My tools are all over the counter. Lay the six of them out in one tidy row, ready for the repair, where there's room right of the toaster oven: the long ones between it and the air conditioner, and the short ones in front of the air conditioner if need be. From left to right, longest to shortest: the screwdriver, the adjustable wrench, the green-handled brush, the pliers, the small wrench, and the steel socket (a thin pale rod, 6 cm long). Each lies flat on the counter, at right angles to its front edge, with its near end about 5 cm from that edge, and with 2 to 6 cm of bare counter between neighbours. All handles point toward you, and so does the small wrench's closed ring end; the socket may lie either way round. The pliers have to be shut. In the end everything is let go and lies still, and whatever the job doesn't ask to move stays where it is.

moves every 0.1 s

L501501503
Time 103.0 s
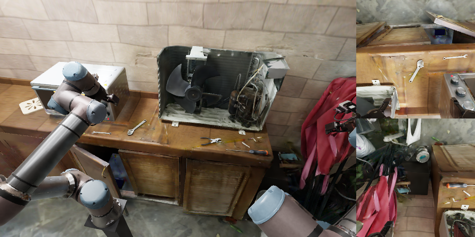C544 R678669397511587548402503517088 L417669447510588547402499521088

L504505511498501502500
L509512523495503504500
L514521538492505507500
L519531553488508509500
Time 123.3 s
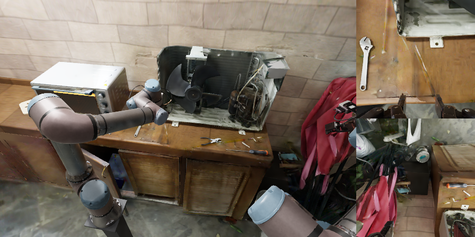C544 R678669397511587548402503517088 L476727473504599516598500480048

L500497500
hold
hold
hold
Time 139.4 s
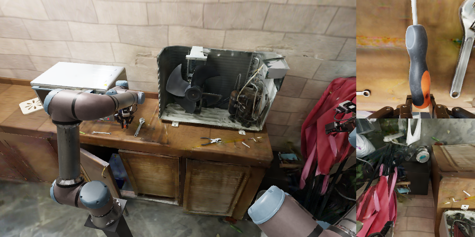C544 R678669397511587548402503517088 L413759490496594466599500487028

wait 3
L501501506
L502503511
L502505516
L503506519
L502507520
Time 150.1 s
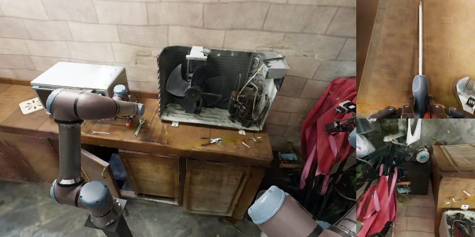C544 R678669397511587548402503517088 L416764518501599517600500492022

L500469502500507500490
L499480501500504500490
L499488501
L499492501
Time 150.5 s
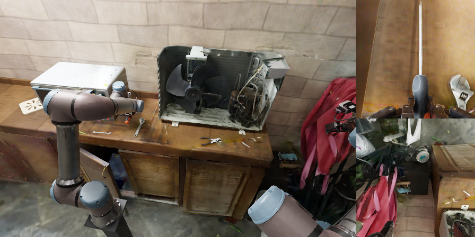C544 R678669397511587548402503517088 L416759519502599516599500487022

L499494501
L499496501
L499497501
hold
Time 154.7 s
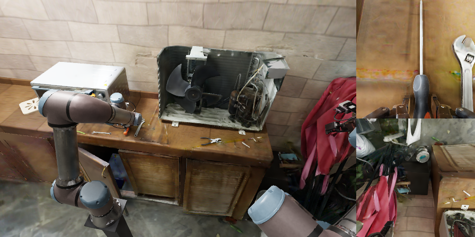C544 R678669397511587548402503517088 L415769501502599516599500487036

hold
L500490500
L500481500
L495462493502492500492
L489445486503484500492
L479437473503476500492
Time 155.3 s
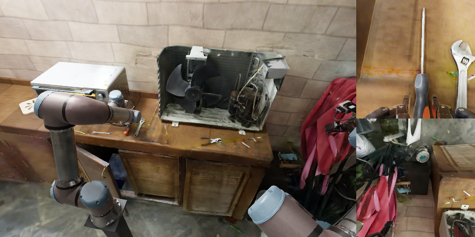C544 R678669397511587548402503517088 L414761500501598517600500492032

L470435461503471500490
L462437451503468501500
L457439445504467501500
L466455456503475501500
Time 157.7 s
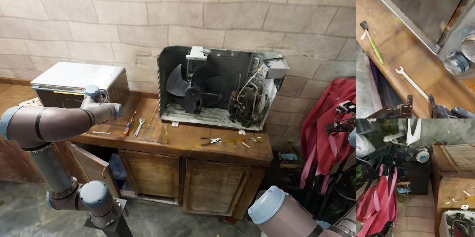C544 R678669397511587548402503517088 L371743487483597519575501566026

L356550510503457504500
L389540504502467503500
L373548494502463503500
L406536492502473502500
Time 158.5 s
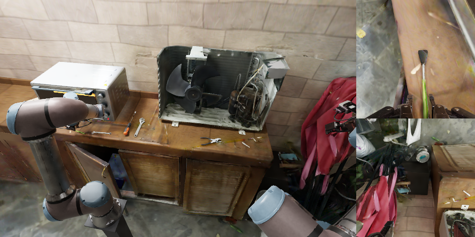C544 R678669397511587548402503517088 L326759489472595512538500593026

L489505498500497501500
L494502499
L497501500
hold
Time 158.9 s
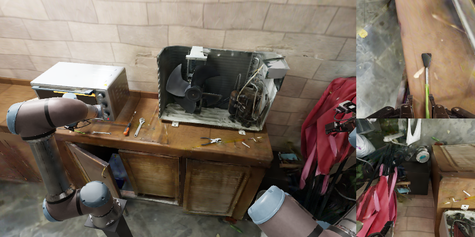C544 R678669397511587548402503517088 L324760489471595511536500593026

hold
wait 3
L499503504
L497505508
L495508511
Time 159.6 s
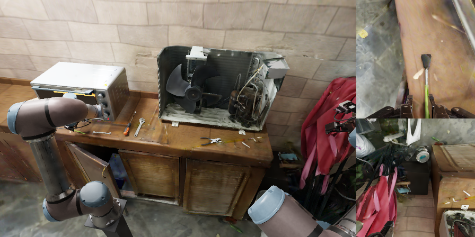C544 R678669397511587548402503517088 L324761489471595511536500593026

L493511514
L493513514
L493515513
L495517510
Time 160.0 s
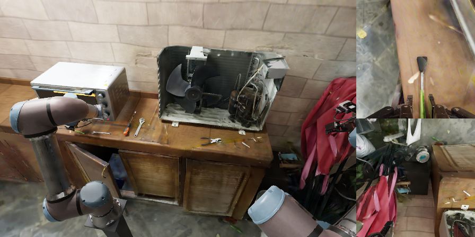C544 R678669397511587548402503517088 L322764493471595511536500593026

L497519506
L498518504
L499516502
L499514501
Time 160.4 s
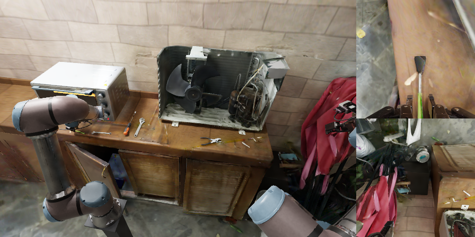C544 R678669397511587548402503517088 L322767494471595511536500593026

L500511500
L500508499
L500506499
L500504499500500499474
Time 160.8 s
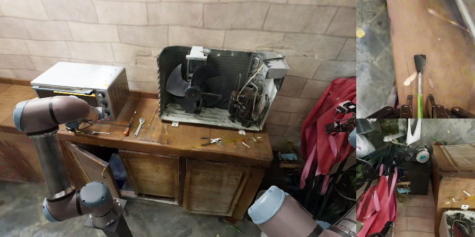C544 R678669397511587548402503517088 L321770494471595511536500593026

L500502499500500499474
L500501499500500499474
hold
L500500500500500500489
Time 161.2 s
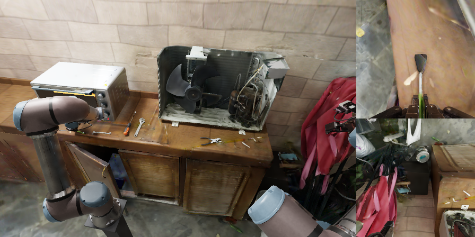C544 R678669397511587548402503517088 L321770494471595511536500593009

L500500500500500500492
L500500500500500500492
L500500500500500500492
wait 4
L501491500
L501482500
L517465497
L532450496
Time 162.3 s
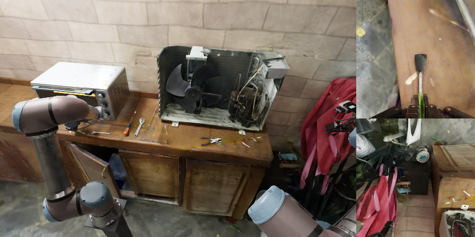C544 R678669397511587548402503517088 L322767494472595511536500593009

L550442494
L563439490
L552453492
L556453490
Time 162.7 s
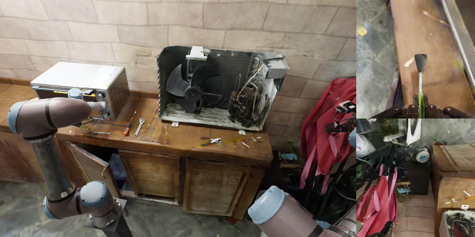C544 R678669397511587548402503517088 L333755492472595511536500593009

L560453490
L567449489
L574445488
L558457490
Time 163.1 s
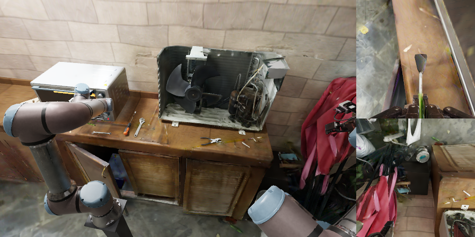C544 R678669397511587548402503517088 L348744489472595511536500593009

L560457490500508501492
L562456489500517501492
L569451489500524500492
L575447488500529500492
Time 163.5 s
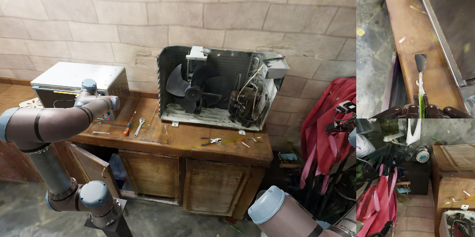C544 R678669397511587548402503517088 L365732485472595514546500589009

L559459490500524500492
L561458490500525500492
L563457489500526500492
L570453488500529500492
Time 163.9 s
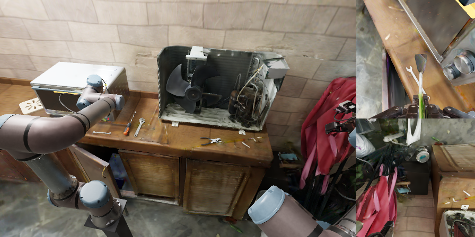C544 R678669397511587548402503517088 L380721482476595519564501577009

L576449487501531500492
L559460490501525500492
L553464491501525500492
L547468492500526500492
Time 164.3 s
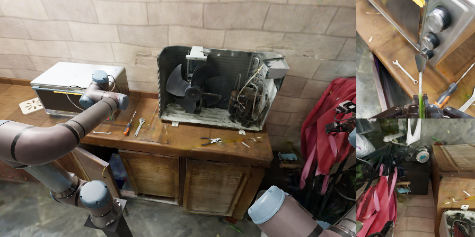C544 R678669397511587548402503517088 L395711479481595524580500560009

L535476495500521500492
L524482496500515500492
L514489498500509500492
L507493499501505500492
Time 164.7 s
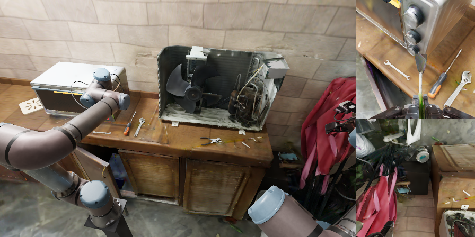C544 R678669397511587548402503517088 L402707478484595526587501549009

L504496500
L502497500
L502498500
hold
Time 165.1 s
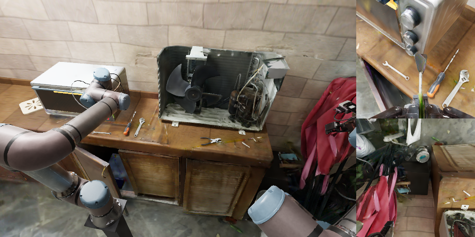C544 R678669397511587548402503517088 L403706478485595528588500547009

hold
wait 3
L503505504499501500492
L513516514499505500492
L530533527499511500492
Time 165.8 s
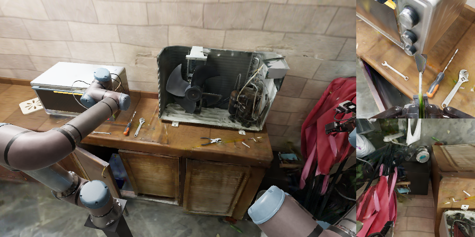C544 R678669397511587548402503517088 L404707479486595528589500546009

L549553541499518499492
L567573550499525499492
L582591554499530500492
L567575541499525500492
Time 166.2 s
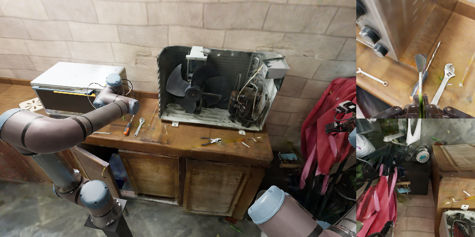C544 R678669397511587548402503517088 L419722490491595529596500529009

L573583537500527500492
L576588530500529500492
L580595525500531500492
L578596518500530500492
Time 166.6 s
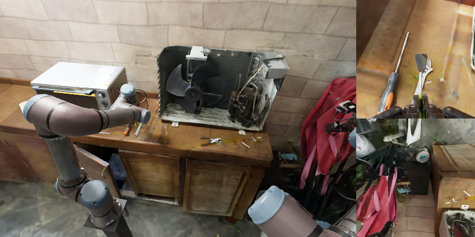C544 R678669397511587548402503517088 L435740497497595530600500509009

L569586511500527500492
L552567505501521500492
L534545502500514500492
L520527500500508500492
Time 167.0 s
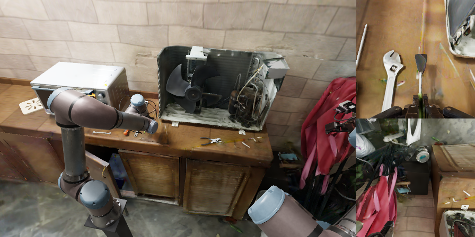C544 R678669397511587548402503517088 L451760499504595531599500487009

L510514500500504500492
L505507500
L502504500
L501502500
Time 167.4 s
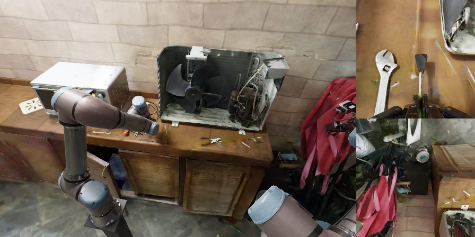C544 R678669397511587548402503517088 L453762499505595531599500485009

hold
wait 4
L500505500
L501511500500498500492
L501516500
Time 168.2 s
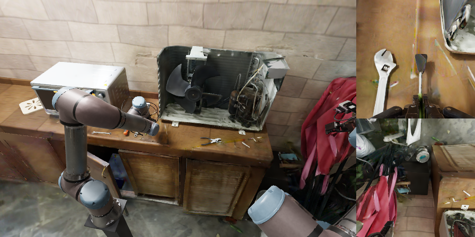C544 R678669397511587548402503517088 L453764499505595530599500485009

L501519500
L500517500
L500516500
L500512500
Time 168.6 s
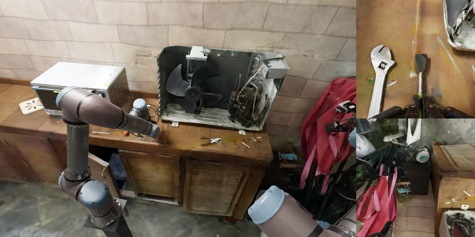C544 R678669397511587548402503517088 L453767499505595530599500486009

L500510500
L500507500500499500514
L500504500500499500514
L500503500500499500514
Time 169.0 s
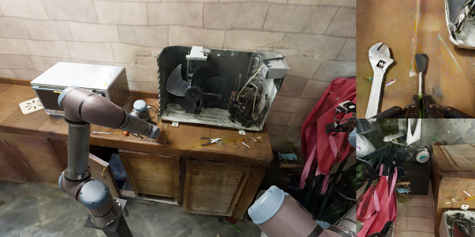C544 R678669397511587548402503517088 L453770499504595530599500486013

L500501500500500500514
hold
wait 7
L500493500
L500485500
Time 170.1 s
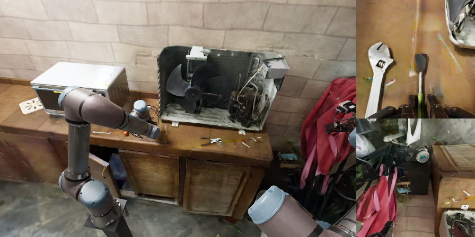C544 R678669397511587548402503517088 L453770498504595530599500486022

L500470500499508500540
L500456501499516500540
L500462501499515500540
L500471501499512500540
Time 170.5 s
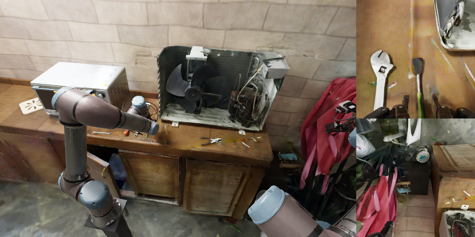C544 R678669397511587548402503517088 L453762498507596529597500477044

L500482501500507500540
L500490501500504500536
L500494501500502500525
L500496501500501500524
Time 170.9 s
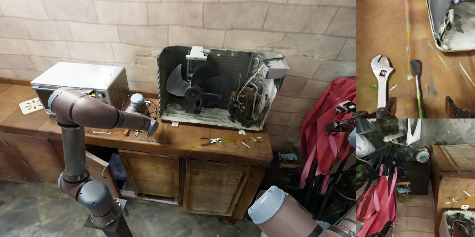C544 R678669397511587548402503517088 L453759498508596528596500473081

L500498501500500500511
hold
hold
hold
hold
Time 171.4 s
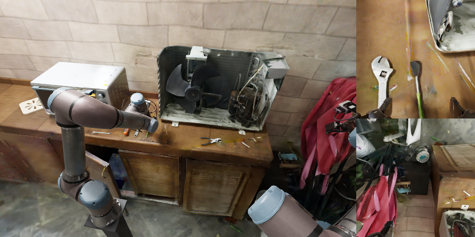C544 R678669397511587548402503517088 L453759499508596528596500472087

L508501501500503500500
L529501502499510501500
L562501504498522503500
L600503502496536504500
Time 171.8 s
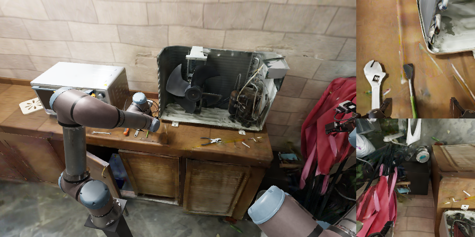C544 R678669397511587548402503517088 L459758499510596527594500465087

L636503496495548505500
L615503494496541504500
L635503484496548505500
L600503485497536503500
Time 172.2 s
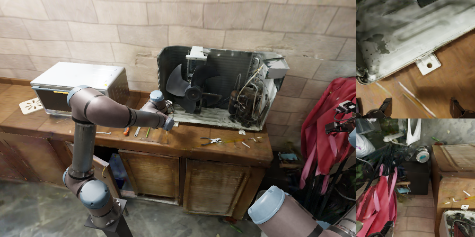C544 R678669397511587548402503517088 L489759497514597520575502434087

L622504474497543504500
L638504461496550504500
L614504465497541503500
L623504455497545503500
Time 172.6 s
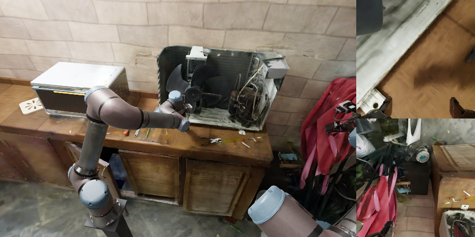C544 R678669397511587548402503517088 L518759489517598511547502412087

L619504448497544503500
L592504457497535502500
L584504456497532502500
L563504464498525501500
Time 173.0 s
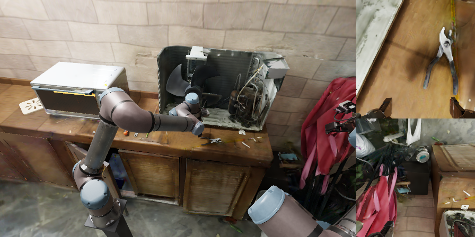C544 R678669397511587548402503517088 L540759479518598505520501402087

L544503474499517501500
L527503483499511500500
L515503490499506500500
L507503494499503500500
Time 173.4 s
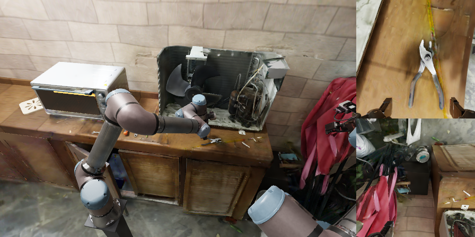C544 R678669397511587548402503517088 L550760473518598501506500400087

L504503496
L502502498
L501502498
hold
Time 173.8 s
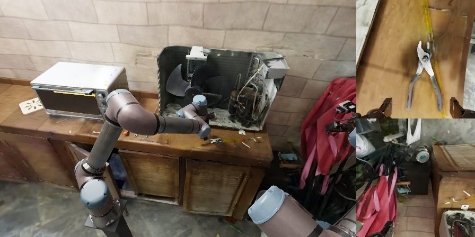C544 R678669397511587548402503517088 L550760472518598501505500400087

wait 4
L504503499
L509506498
L513509497500501500500
L517511496
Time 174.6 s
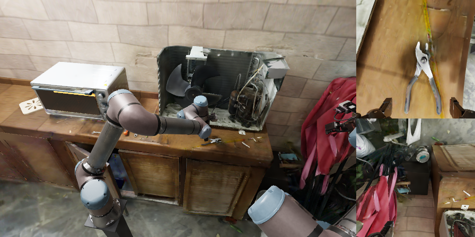C544 R678669397511587548402503517088 L552762471517598500505499400087

L516514497
L515516497
L511519498
L507520499
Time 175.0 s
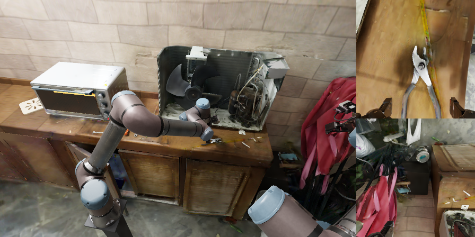C544 R678669397511587548402503517088 L555766470517598500504499400087

L504519500
L502518500
L501515500
L501513500
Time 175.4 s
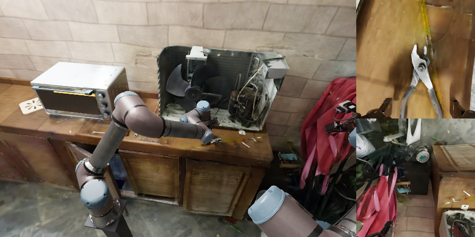C544 R678669397511587548402503517088 L556770470518598500504499400087

L500509500
L500505500
L500502500501500500479
L500500500501500500479
